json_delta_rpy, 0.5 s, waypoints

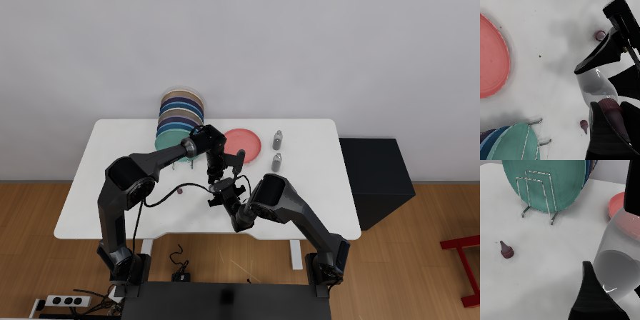R 294 34 101, 80 39 -46, 44 -90 0, 38. L 296 36 187, 1 1 -100, -98 21 -1, 21. Camera -152 -47 1011, 53 1 -85, 0 -100 -1

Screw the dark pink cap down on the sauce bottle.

{"right": {"position": {"x": 0.0, "y": 0.0, "z": 2.0}, "rotation": {"roll": 0.3, "pitch": -0.3, "yaw": -0.2}, "grip": 0.00}, "left": {"position": {"x": 2.0, "y": 0.0, "z": 0.0}, "rotation": {"roll": 0.5, "pitch": -0.1, "yaw": -62.1}, "grip": 0.34}}
